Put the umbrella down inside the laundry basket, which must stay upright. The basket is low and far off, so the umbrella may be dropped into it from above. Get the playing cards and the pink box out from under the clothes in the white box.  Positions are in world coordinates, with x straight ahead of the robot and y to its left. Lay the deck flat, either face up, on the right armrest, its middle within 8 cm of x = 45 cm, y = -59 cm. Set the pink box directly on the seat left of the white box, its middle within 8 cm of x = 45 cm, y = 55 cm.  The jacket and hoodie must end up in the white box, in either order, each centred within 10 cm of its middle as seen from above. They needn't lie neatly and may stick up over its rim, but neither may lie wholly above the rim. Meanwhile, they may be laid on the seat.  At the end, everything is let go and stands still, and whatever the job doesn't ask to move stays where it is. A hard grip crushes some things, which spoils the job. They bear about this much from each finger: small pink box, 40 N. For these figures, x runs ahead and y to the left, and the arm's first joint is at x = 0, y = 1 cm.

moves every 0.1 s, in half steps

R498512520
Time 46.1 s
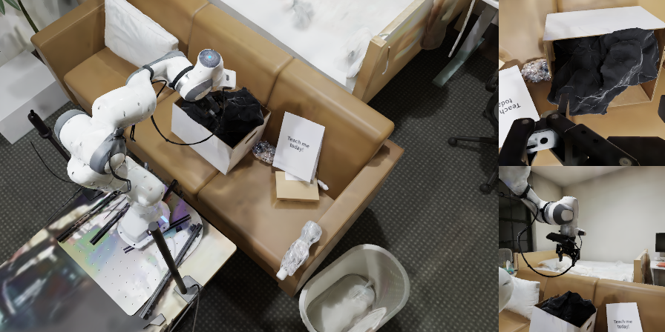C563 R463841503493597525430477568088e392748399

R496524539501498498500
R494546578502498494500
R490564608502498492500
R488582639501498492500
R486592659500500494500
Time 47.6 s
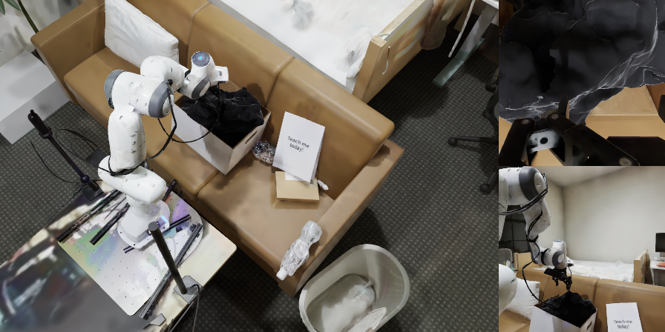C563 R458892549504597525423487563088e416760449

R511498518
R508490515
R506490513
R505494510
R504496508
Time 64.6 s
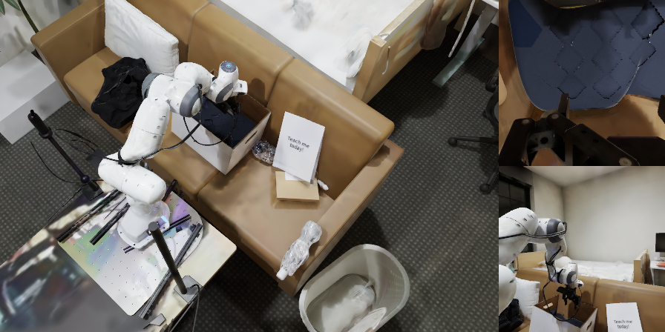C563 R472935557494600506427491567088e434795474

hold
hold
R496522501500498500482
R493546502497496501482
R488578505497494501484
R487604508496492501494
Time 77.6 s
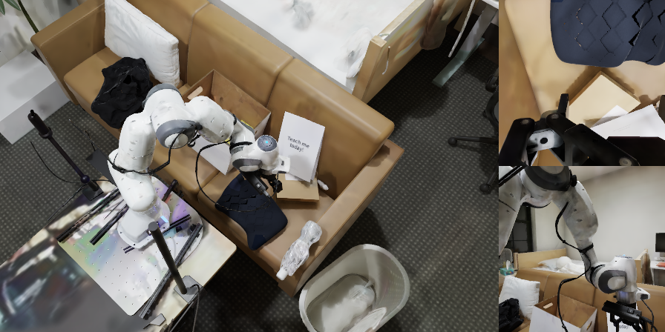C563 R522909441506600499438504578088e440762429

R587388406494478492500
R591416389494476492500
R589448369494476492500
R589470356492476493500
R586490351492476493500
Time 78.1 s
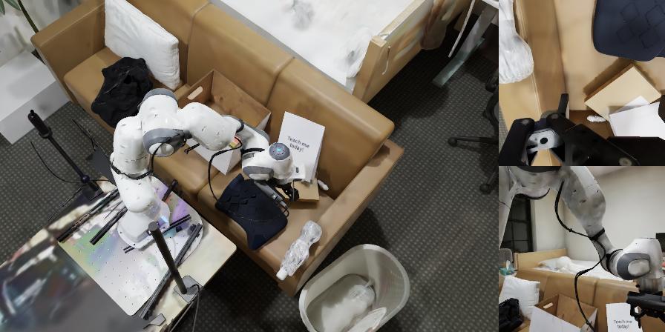C563 R537893421511599499431509571088e437758420

R585502349492476493500
R585520349494478494500
R584532351495478496500
R583538361495480496500
R581540369495480496500
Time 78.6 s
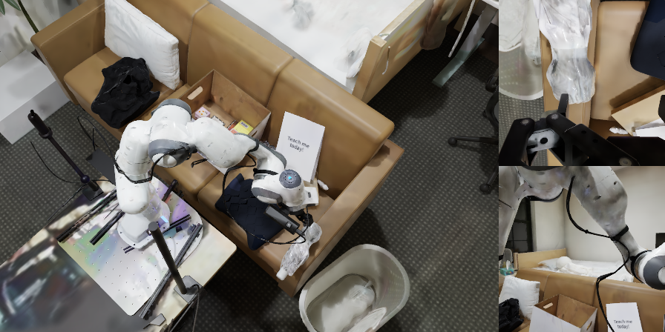C563 R548893394515599497424513564088e444761414

R570538396497484495500
R560534419499486496500
R545528452499490497500
R534522473501492498500
R526520490501492498500
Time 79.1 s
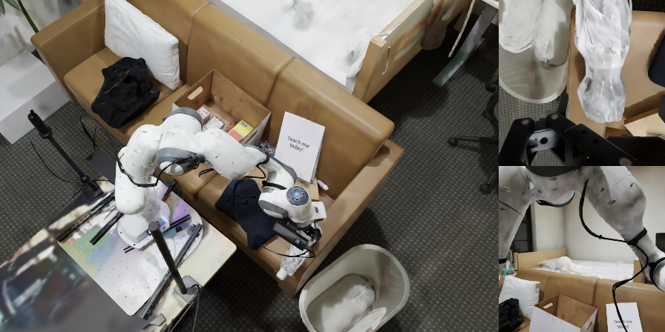C563 R554895382516599496422515560088e450765410

R521518492501492498500
R518516489500494500500
R517516487
R515516486
R511512491
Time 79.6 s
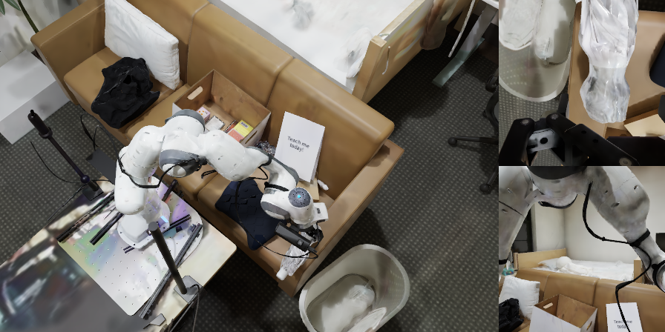C563 R556897381516599497420515559088e452767409

R508508496
hold
R501498503
R497496503
R496496501
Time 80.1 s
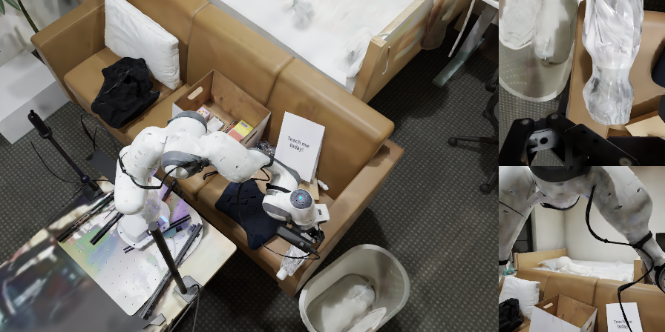C563 R557898381516599497420515558088e453768409

R496496501
R496496501
R496496501
R496496501
R496496501
R496496501
R496496501
R496496501
R496498501
R496498501
R496500501
hold
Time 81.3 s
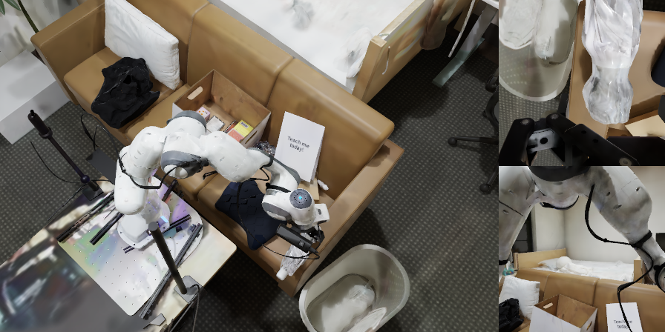C563 R556897381516599497420515558088e453768409

hold
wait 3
R504526501499498502500
R507550504501498504500
R513586506501496509500
R521614507503494511500
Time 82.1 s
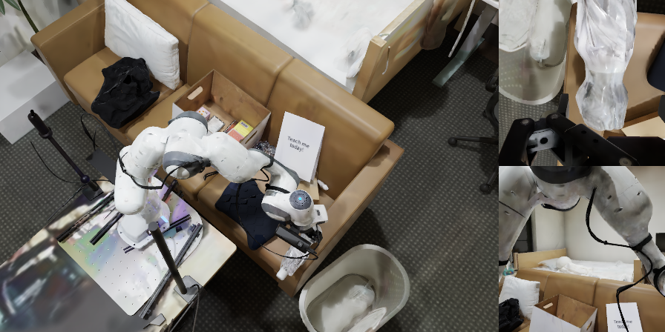C563 R555902382513599498420512558088e455770409

R528614505501494511500
R534606499501494509500
R535588495503496505500
R533574494503496503500
R532566493
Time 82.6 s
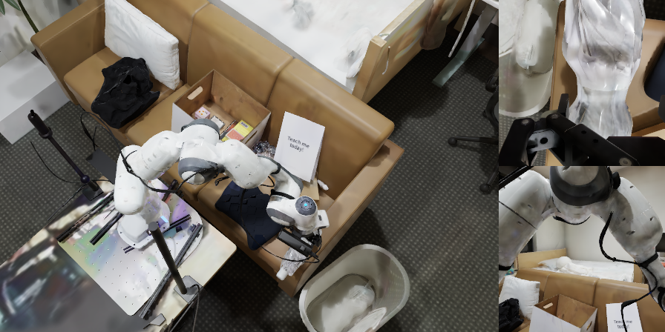C563 R556917383508600498418508557088e463779409

R529564495503498503500
R528564497
R526564498503498503500
R524552497
R522538497
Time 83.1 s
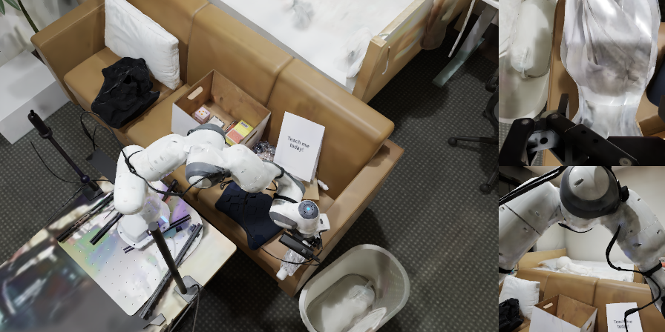C563 R557925382506600498418506556088e467785408

R521526499
R520518498
R517516499504498499460
R513516498504498501460
R509512499502498501460
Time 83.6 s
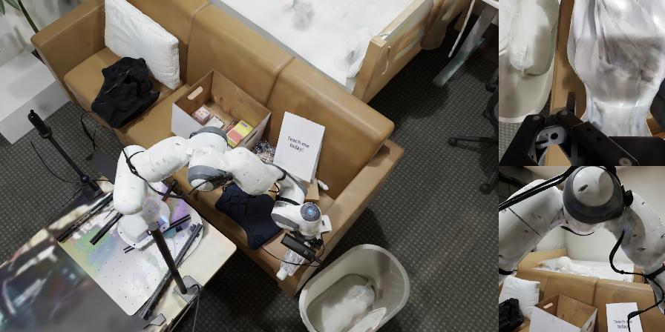C563 R559927382506600499417505556071e469787407

R504508499500498500460
R504502501500500500460
R504502501498500499460
R504502501499500497460
R504502501499500497460
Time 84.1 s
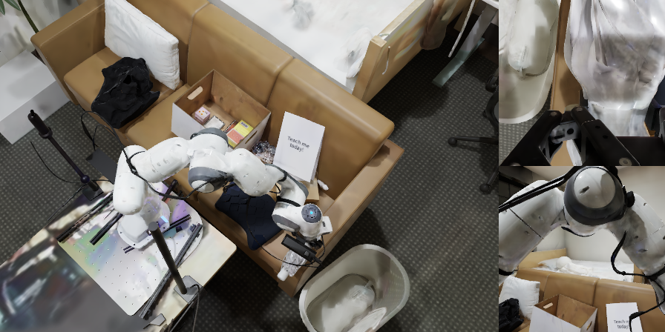C563 R559928382505600500417504556055e469788407

R504502501499500497460
R504502501
R504502501
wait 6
R501478498
R497452495
R494408492499502491490
R487366487498504487490
R492346480498506480490
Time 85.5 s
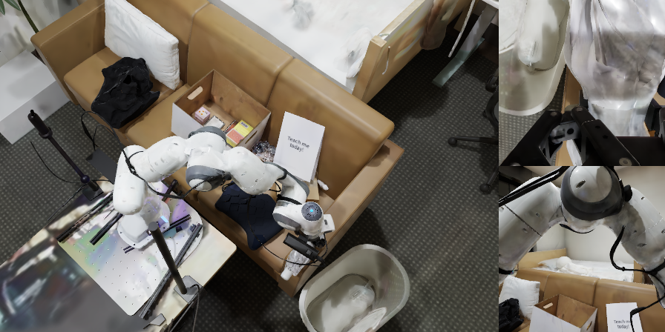C563 R563920381511599499418509557054e467785406

R492344479497508476490
R530378472497510472490
R567416469498510468490
R611458463496510467490
R645488457497510465490
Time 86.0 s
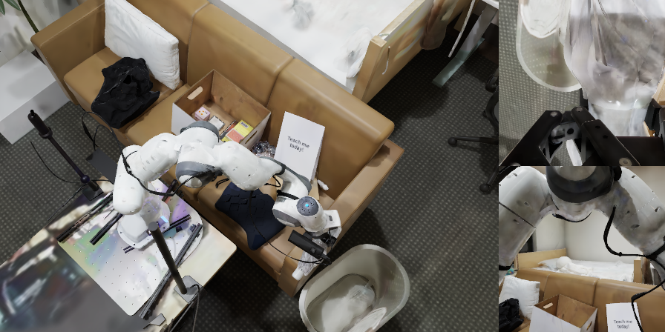C563 R576902376530595496425527561054e463780405

R669526452497512463490
R683554448497512459490
R677590448497512459490
R670612448497512457490
R650622454498512460490
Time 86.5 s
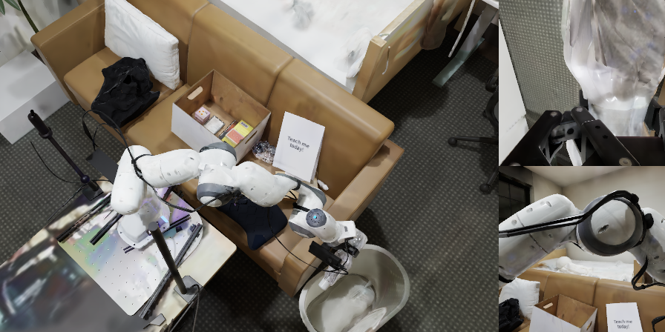C563 R603916369551586491437544564054e475805400

R633620459498512461490
R609592468499510466490
R593562478499508470490
R571520488501506477490
R555488493501504484490
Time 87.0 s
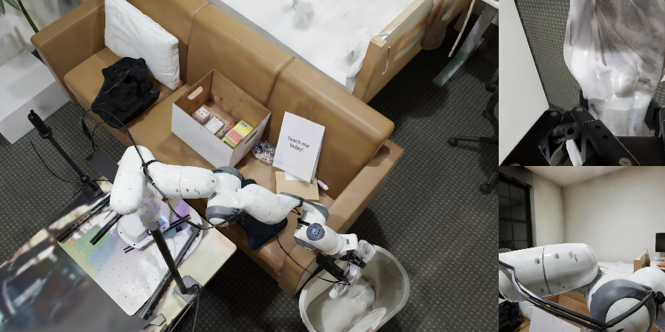C563 R616936364562578487447553566054e479838397

R540472494499502489534
R530466497500502494534
R521468499499502496534
R515476499499500497527
R509486499500500500518
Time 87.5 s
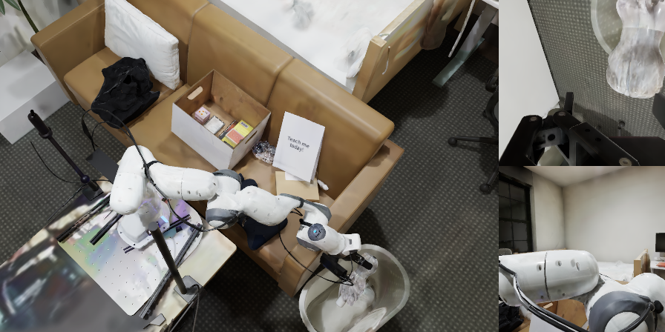C563 R621932363566574487451556567084e478843397

R499500502499500504509
R495508503
R493510502
R494508504
R497506503
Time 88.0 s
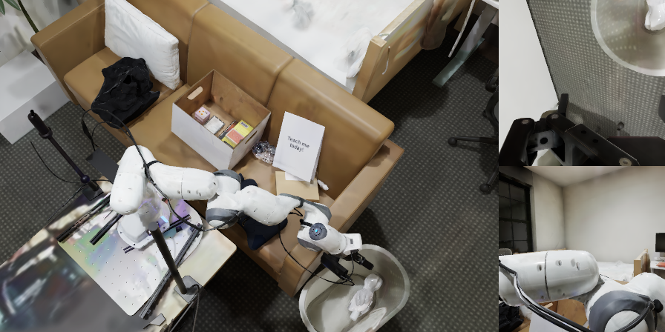C563 R621932363565575487450555567088e478843397

R497504501
hold
hold
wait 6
R485482508
R470466513
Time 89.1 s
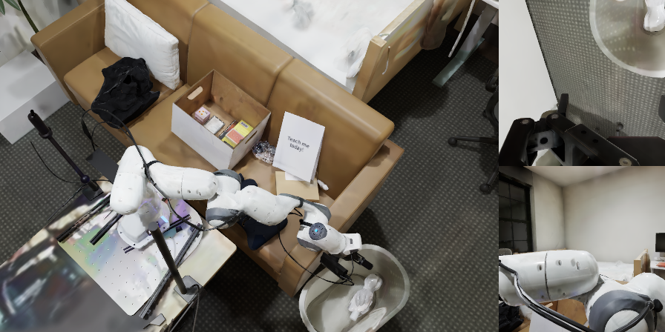C563 R620932363565575486450555567088e478840397

R443438538501492503500
R420414564500486506500
R393392596500476513500
R369382619500468519500
R334402635500464527500
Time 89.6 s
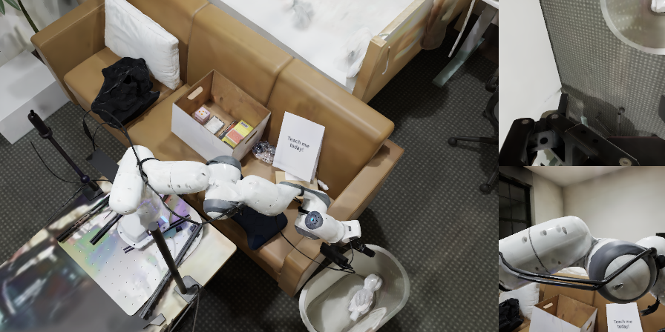C563 R618909373569572491449558563088e478815397

R299438645500462534500
R273478655498460537500
R263496660496458539500
R271492659495458534500
R301460652494460525500
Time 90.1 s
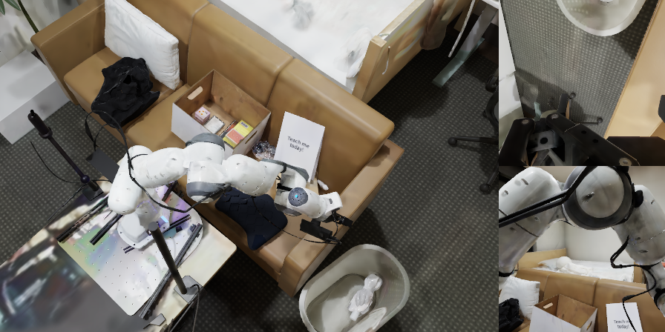C563 R591901400557582504428547551088e466784399

R325438649494460519500
R337434647494460517500
R344444649493460516500
R351454647493460515500
R355464648494460513500
